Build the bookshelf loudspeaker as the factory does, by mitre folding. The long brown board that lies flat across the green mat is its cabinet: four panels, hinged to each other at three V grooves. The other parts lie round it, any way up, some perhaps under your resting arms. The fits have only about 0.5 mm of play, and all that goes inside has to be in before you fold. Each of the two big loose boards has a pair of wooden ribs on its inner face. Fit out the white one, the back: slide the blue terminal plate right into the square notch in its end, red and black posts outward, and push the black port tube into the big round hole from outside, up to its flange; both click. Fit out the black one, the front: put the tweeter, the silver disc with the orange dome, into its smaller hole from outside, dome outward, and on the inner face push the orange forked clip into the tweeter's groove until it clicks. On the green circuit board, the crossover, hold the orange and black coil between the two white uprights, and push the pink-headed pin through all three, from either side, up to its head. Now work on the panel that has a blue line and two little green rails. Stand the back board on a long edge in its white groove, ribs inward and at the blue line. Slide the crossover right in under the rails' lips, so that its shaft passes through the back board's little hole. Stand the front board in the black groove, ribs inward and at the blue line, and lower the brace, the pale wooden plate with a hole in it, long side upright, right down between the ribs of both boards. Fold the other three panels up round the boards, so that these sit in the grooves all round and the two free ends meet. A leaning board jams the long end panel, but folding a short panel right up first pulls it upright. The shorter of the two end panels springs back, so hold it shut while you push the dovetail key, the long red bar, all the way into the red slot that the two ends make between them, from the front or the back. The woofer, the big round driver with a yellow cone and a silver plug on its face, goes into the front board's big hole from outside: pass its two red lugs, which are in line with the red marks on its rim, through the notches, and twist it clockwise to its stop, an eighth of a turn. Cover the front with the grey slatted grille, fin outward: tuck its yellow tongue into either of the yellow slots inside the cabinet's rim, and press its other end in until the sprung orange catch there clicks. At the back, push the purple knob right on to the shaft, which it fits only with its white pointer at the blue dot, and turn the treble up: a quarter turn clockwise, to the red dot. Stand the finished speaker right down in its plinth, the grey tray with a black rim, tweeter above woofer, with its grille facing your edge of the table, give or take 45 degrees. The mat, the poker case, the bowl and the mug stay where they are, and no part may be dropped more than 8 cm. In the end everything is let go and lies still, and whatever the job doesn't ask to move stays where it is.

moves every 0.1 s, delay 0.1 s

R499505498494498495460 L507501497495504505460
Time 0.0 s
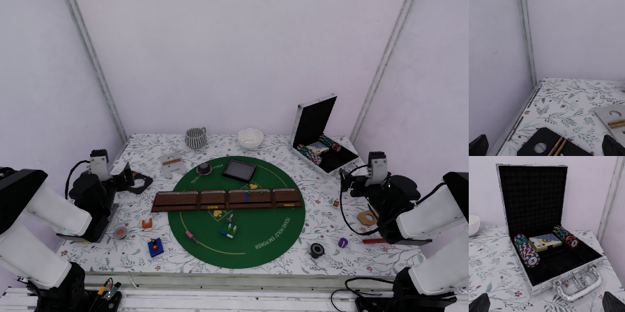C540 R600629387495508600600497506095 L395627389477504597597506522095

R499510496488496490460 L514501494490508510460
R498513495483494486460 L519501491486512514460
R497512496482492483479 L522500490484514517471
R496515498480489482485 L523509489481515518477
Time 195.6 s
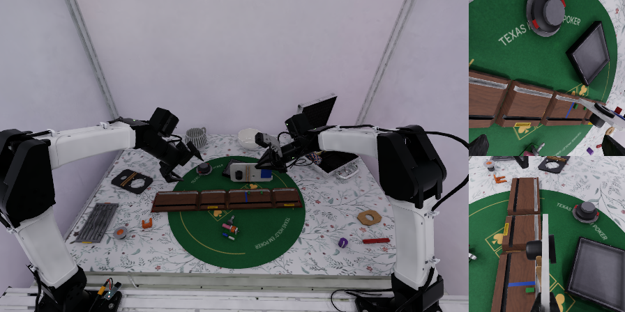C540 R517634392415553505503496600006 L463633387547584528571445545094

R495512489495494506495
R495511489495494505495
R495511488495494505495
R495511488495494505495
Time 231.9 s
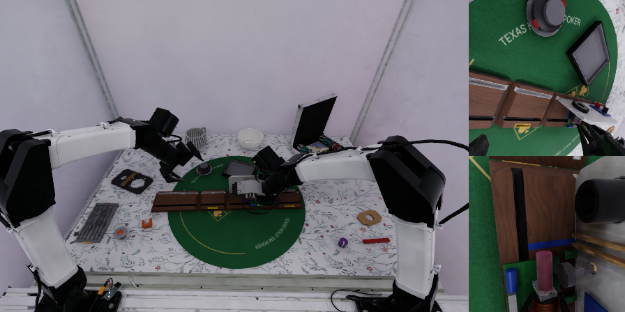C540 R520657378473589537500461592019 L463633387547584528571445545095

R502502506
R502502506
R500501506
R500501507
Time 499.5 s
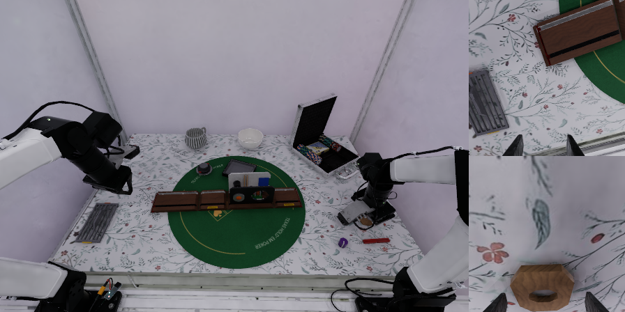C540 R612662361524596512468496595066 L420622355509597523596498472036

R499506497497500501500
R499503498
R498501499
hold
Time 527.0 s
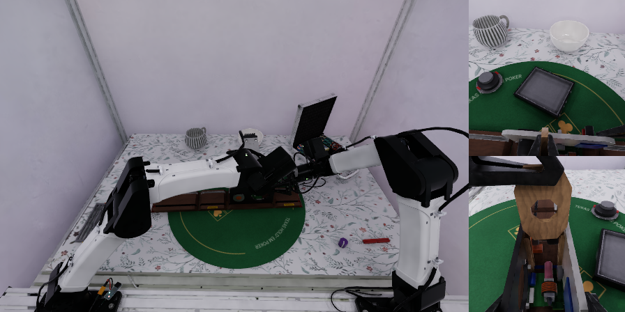C540 R526643383406533497497500600063 L509625385490550586599501511006

L501505498
L501505498
L502505499
L502505498
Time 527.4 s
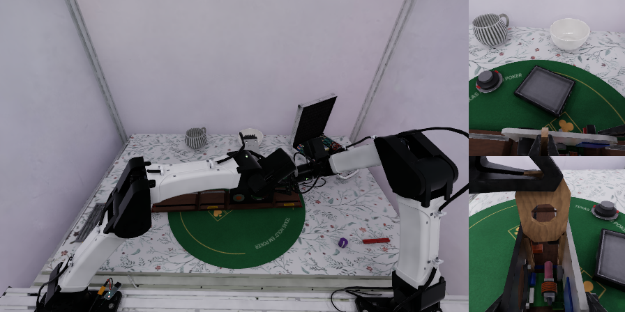C540 R526643383406533497497500600063 L509626385490550586599501511005

L501507498
L501509498
L501510498
L501508498
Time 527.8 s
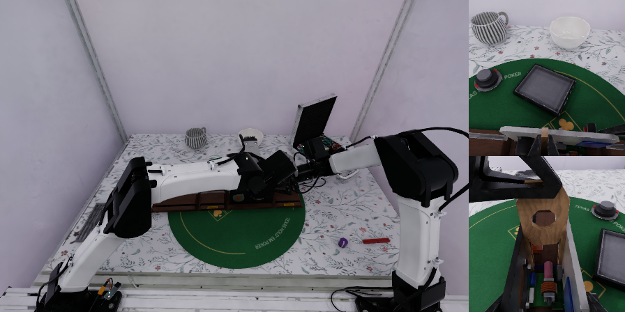C540 R526643383406533497497500600063 L509628385490550586599501511006

L501505498
L501503498
L501501499
hold
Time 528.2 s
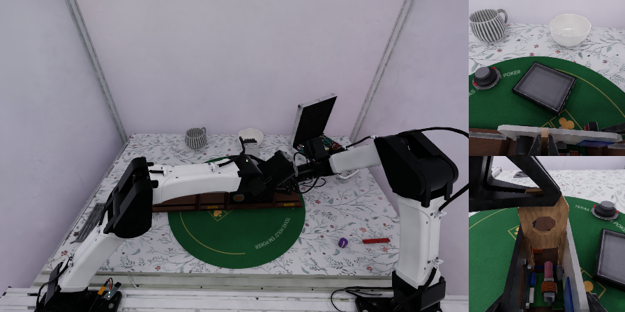C540 R526643383406533497497500600063 L509630385490550586599501511006

L501500498
L501500498
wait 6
L500502500
L499505501500501500495
L499505502
L499505501500502500495
L500500500500500500495
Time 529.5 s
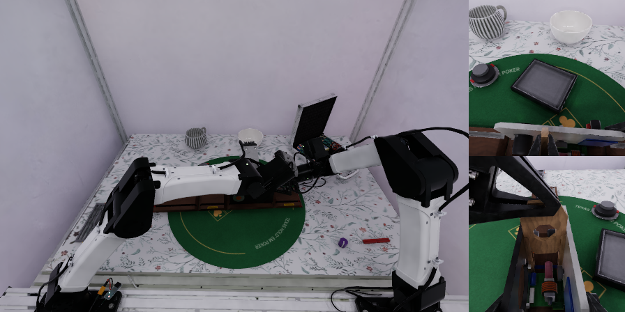C540 R526643383406533497497500600063 L509633385490550586599500511006

L500500500
L500496500
L500496500
L500497500
L500499500
L500500500
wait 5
L500500500500501500495
L500500500500503500495
L499500500500504500495
L499500500500505500495
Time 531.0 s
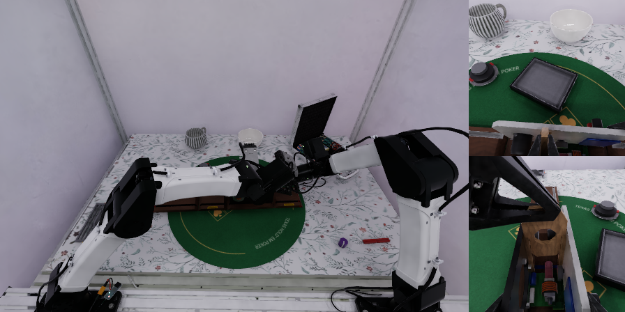C540 R526643383406533497497500600063 L509634385490550586599500511006

L499497500499506499495
L499494500499506500495
L499493500499506500495
L499491501499505500495
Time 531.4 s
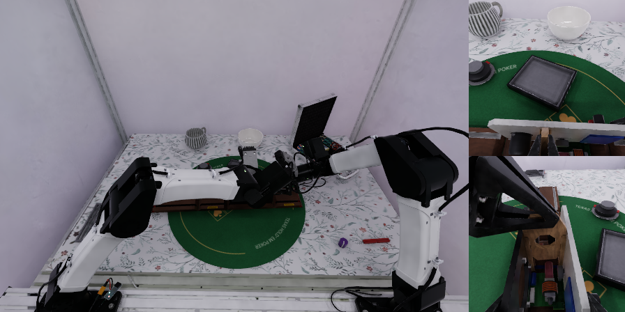C540 R526643383406533497497501600063 L509636384493549587600500508006

L499491501499504499495
L499491501498503499496
L499491501498503499495
L499491501499503499495
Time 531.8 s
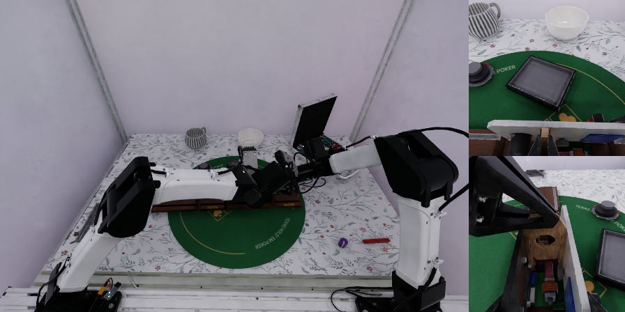C540 R526643382406533497497501600063 L509636384494550587600501507006

L499491500
L499491500
L499491500
L499492500
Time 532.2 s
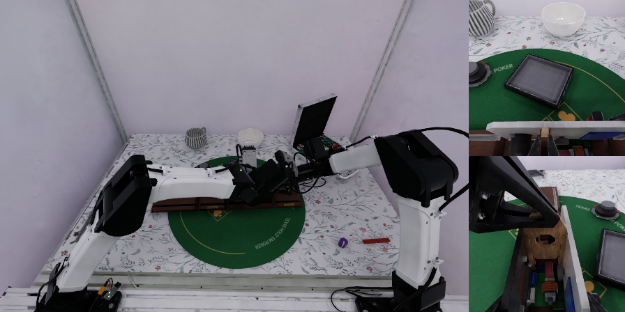C540 R526643382406533497497501600063 L509636385497552586600501504005

L499492500
L499493500
L499496500
hold
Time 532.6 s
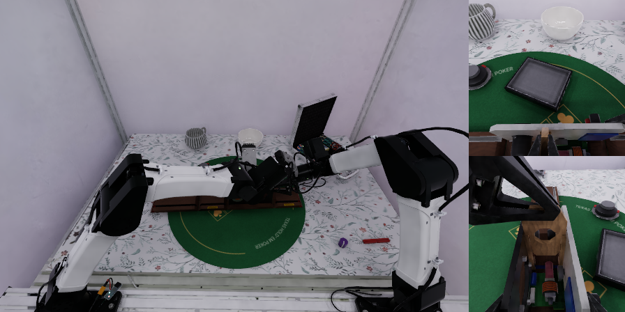C540 R526643382406533497497501600063 L509633384498551586600499503006

L500505500
L500505500
L500505500
L500505500
L500505500
L500505500
L500505501
L500505501
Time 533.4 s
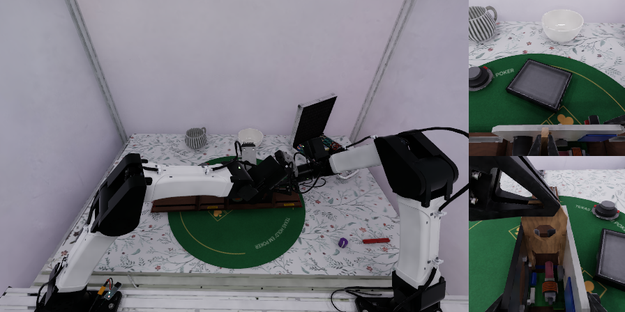C540 R526643382406533497497501600063 L508633384497550586600499504006

L500505501
L500505501
L500505501
L500505501
L501505501
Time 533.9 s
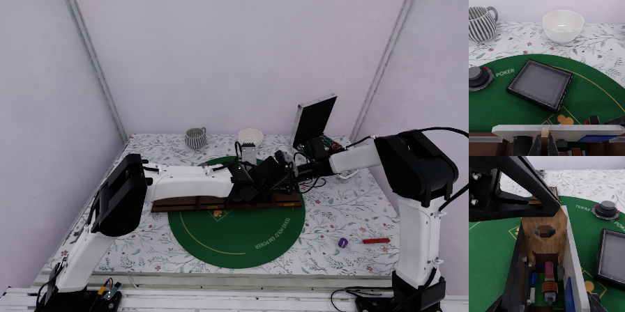C540 R526643382406533497497501600063 L508633384497550587600499504006

L501506500
L501507500
L501507500
L500508500
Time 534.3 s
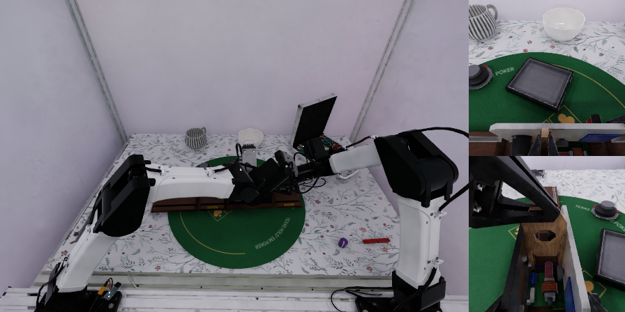C540 R526643383406533497497500600063 L509635385496550587600500504006

L500508500
L500509500
L500510500
L500511500
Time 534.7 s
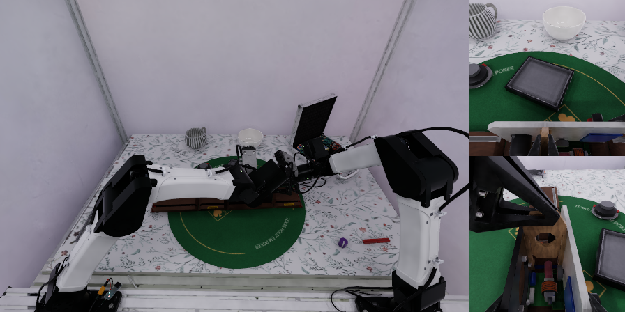C540 R526643383406533497497500600063 L509636385496550587600500505006

L500511500
L501510500
L501508500
L500506500
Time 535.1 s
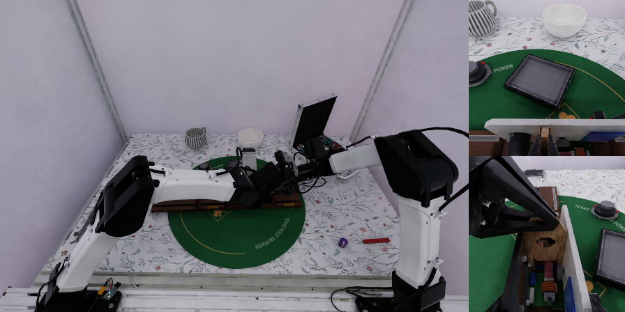C540 R526643383406533497497500600063 L509638385496550587600500505006

L500505500
L500505499
L500503500
L500502500
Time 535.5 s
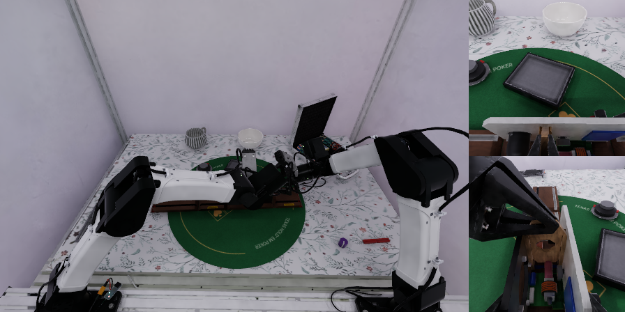C540 R526643383406533497497500600063 L509639385496550587600500505006

hold
hold
L500501500499500500514
L500501500499500500513
L500501500499500500512
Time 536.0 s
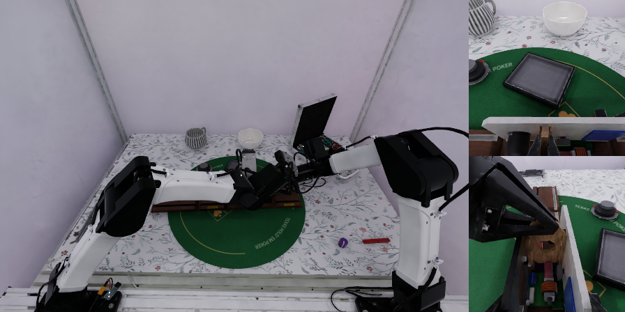C540 R526643383406533497497500600063 L509639385496550587600500505012

L500501500
L501500500
L500500500
hold
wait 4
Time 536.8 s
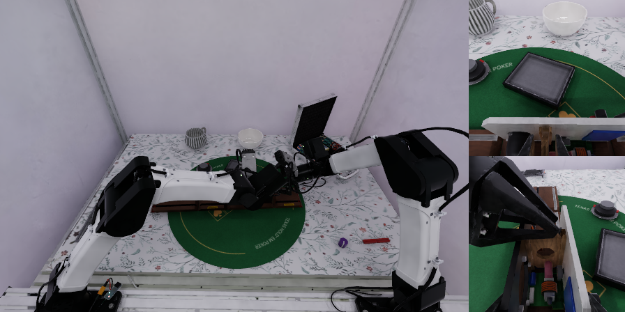C540 R526643383406533497497500600063 L508639385496550587600500505018

R500500499500500500523
R500500499500499500523
R500500499500499500515
hold
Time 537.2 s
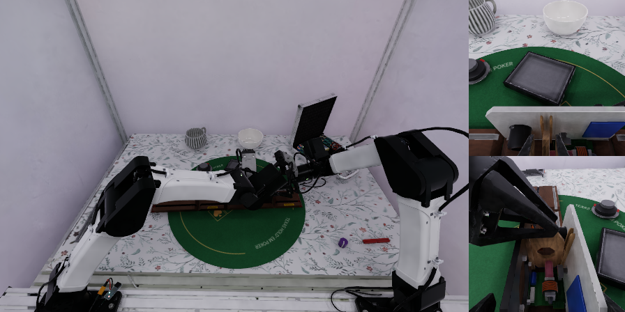C540 R526643382406534497497501600086 L508639384496550586600500505018

hold
hold
hold
hold
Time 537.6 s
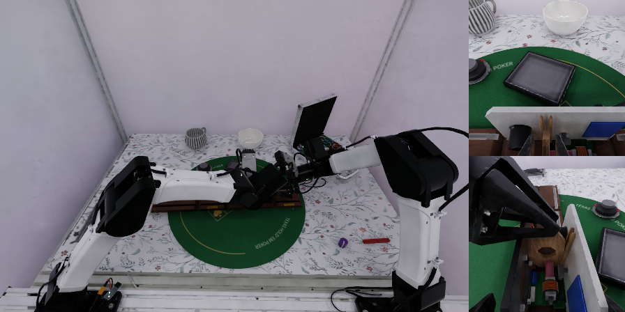C540 R526643382406534497497500600086 L508639384496550586600500505018

hold
hold
hold
hold
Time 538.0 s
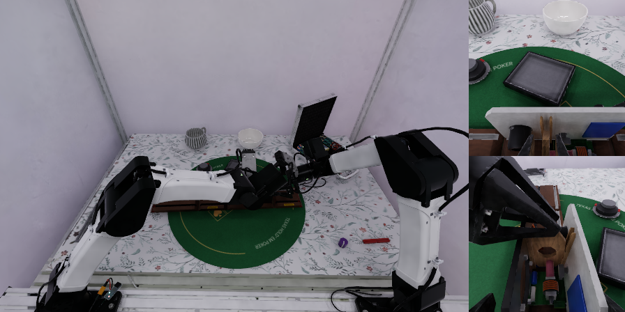C540 R526643382406534497497501600086 L508639384496550586600500505018

hold
hold
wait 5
R510496503501501501510 L502495491500500500540
R521493504501501500510 L502490482500500500540
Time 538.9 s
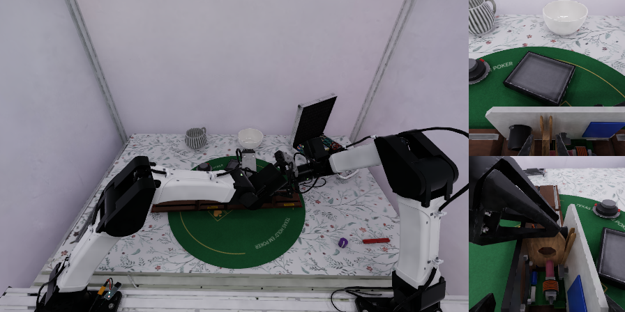C540 R526643382406534497497501600087 L508639384496550586600500505025

R530492504501501500506 L502486473501500500540
R536490504502501499500 L502481468501500500539
R539497501503500496500 L499477461501501502532
R539505497503500493500 L491472461500501503515
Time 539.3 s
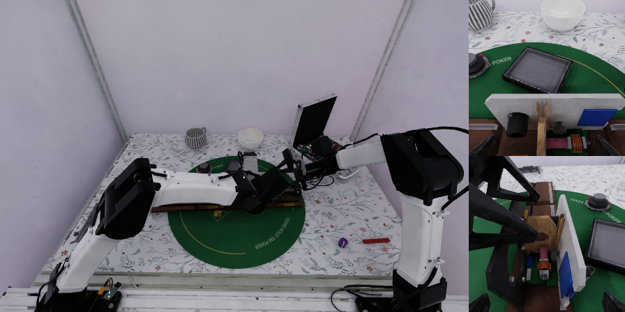C540 R536643385407536500500501600095 L510639379497551586600500504094

R532507494502499493500 L488472468499501504500
R531517492501499490500 L476475473496502508500
R531526492501498487500 L466480479493504512500
R527528493501498487500 L465482484493503511500
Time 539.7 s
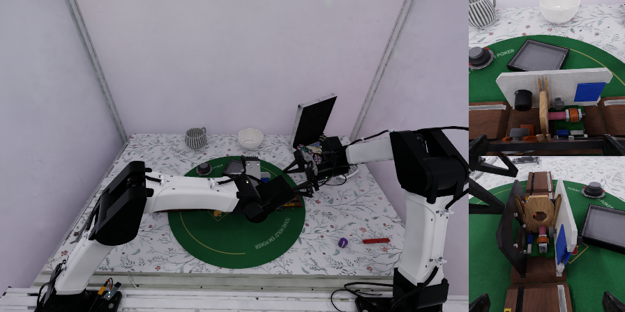C540 R544645385408539500500499600095 L509637371496554584600505502094

R527532493499498487500 L461485488491506513500
R527533492497498487500 L458489491489508515500
R520525493498498490500 L451495493485510518500
R514517494498499492500 L450495494484512519500
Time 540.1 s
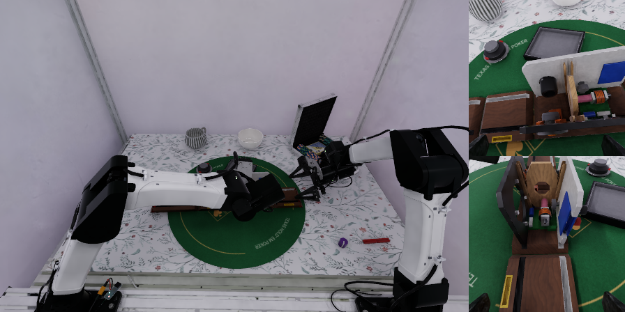C540 R551652384412548499498498600095 L498637368492563577598518495094

R508511494499499494500 L453495494483514518500
R505508495499499496500 L454497492482516517500
R504507496499499496500 L455499491482517516500
R504507496498500496500 L455500491481518515500
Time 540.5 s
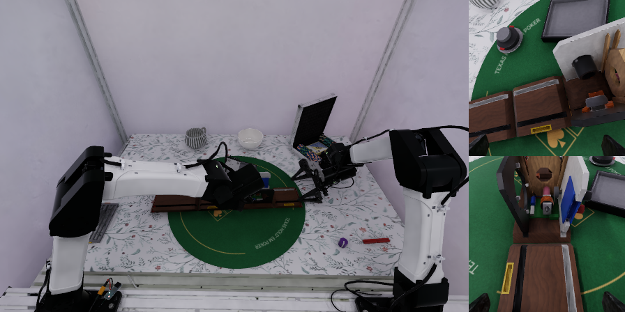C540 R553653384413550499497498600095 L486639369490573568594529482094

R504506496498500497500 L456501491481520514500
R503504498 L457501491481521512500
R502503498 L458502491481522510500
R501502499 L459502491481523509500
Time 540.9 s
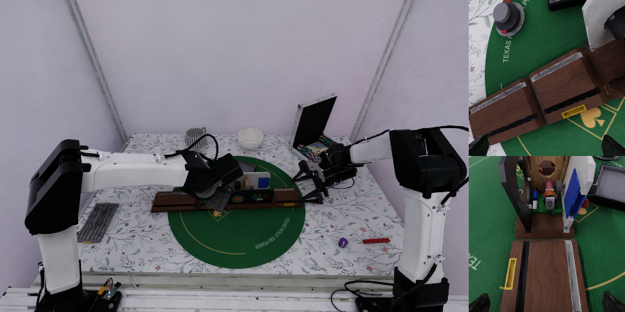C540 R553654383415552498496499600095 L472642369490585552585535461094

L461503492481525506500
L462504492481526505500
L464505491482527502500
L467505492483528500500
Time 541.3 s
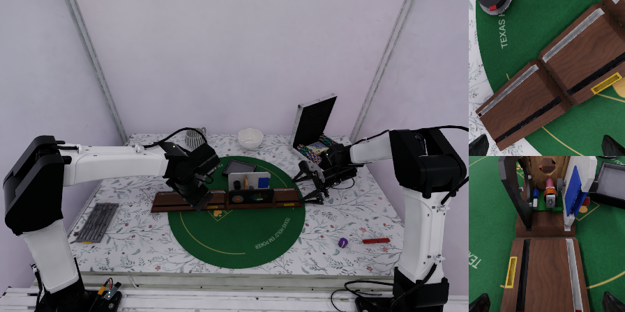C540 R553655383415552498497499600095 L460645370494593537575529440094

L469505492484529497500
L471505494485530495500
L473504495487531492500
L475504495489531490500
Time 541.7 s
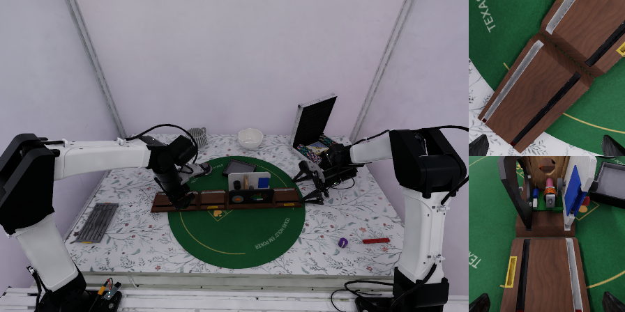C540 R554655383415552498497499600095 L449648371502598522561516423094

L478504496491532487500
L481503498493532485500
L484503500497531482500
L486504500498530481500
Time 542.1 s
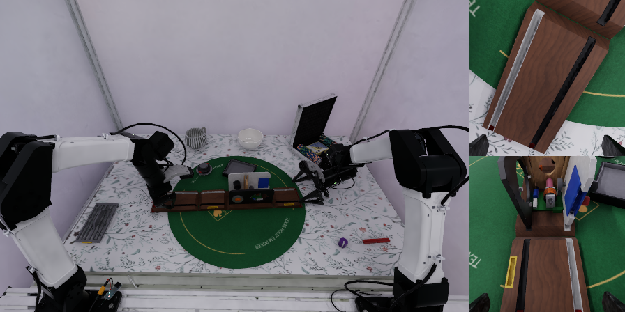C540 R554655383415552498497499600095 L440651373514598511546503411094

L494504496499525485500
L498504496501523486500
L501506496501521486500
L499507497501519486500
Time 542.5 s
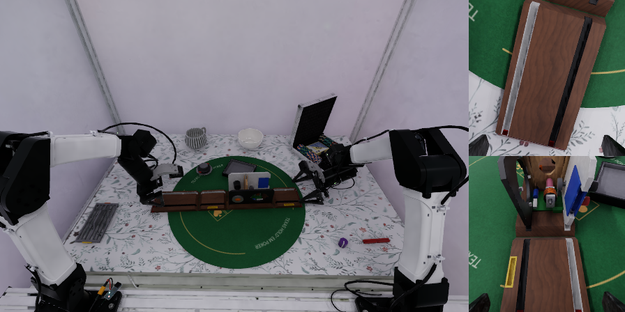C540 R554655383415552498497499600095 L435652375530595506527498404094

L498506496501515489500
L500505496501513489500
L503503495502513489500
L502504496502512489500
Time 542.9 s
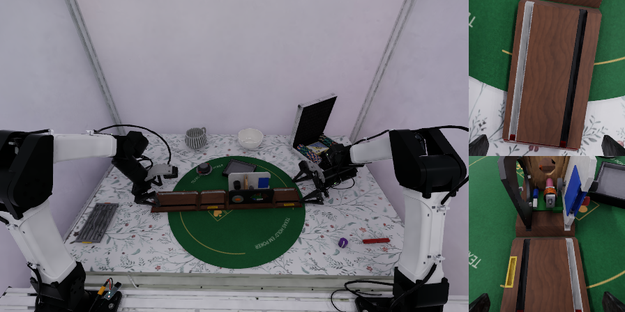C540 R554655383415552498497499600095 L433653377537593504518497402094

L501504497502511489500
L502504497502511489500
L504502496502509490500
L505501494501507492500
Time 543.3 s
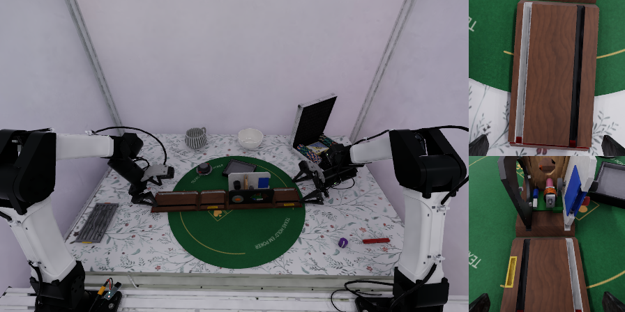C540 R554655383415552498497499600095 L431655378544590503510499401094

L507498493501506494500
L507498492500504495500
L506499492499503496500
L506499492499503496500
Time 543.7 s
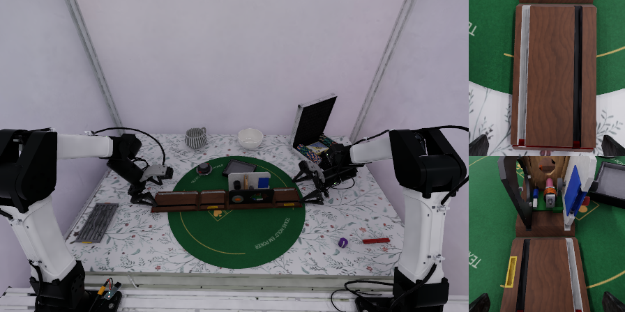C540 R554655383415552498497499600095 L431655379546589503508500400094

L505499492499502497500
L504499494499502498500
L502498496
L501497499
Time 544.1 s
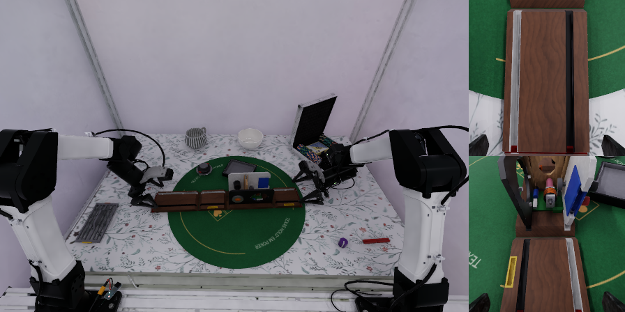C540 R554655383415552498497499600095 L432655377549587501506498400094

L501497499
L500498499
L500498499
L500498499
L500498499
L500498500
L500498500
L500498500
L500498500
hold
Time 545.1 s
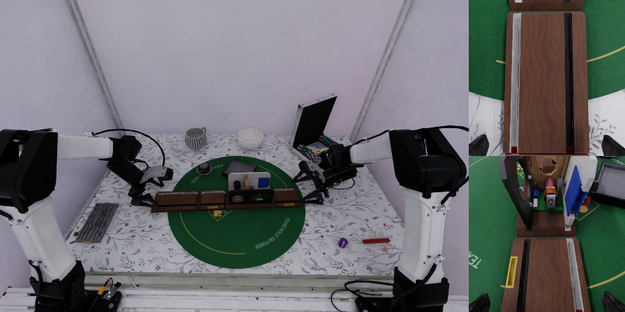C540 R553655383415552497497499600095 L432655377549587502505499400094

hold
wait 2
R498503500
R496505499
R495508499
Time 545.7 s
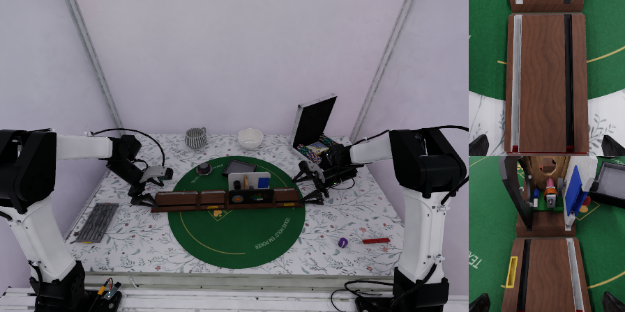C540 R553655383415552497497500600095 L432655377549587502505499400094

R494508500
R495508501
R495508501
R494507501
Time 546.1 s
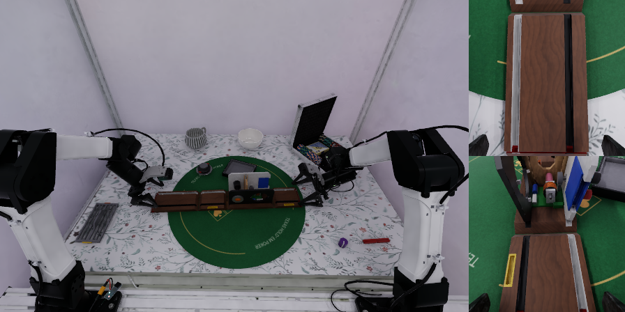C540 R554657382415552498498501600095 L432655377549587502505499400094

R495505501
R495502500
R495500499
R495500499
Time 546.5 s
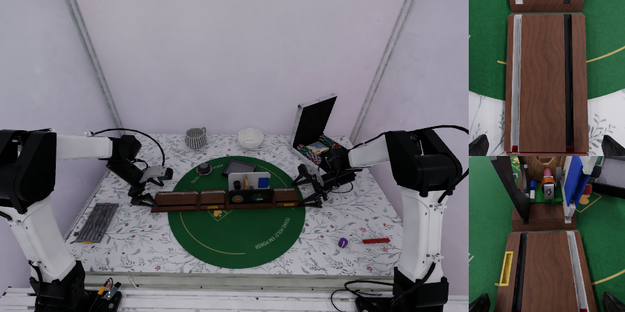C540 R554659383415552499499500600095 L432655377549587502505499400094

R495500499
R495499499
R496499499
hold
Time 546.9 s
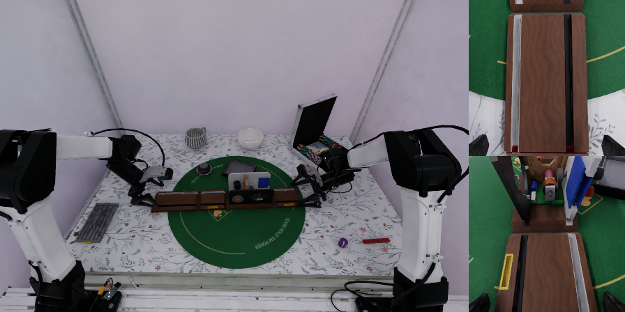C540 R552659383415552498497500600095 L432655377549587502505499400094

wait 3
R500503501
R500506500
R499508500
R499508500
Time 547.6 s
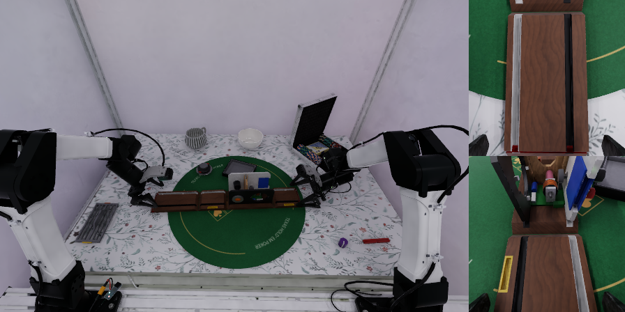C540 R552659383415552498497499600095 L432655377549587502505499400094

R499510500
R498511500
R499510500
R499508500
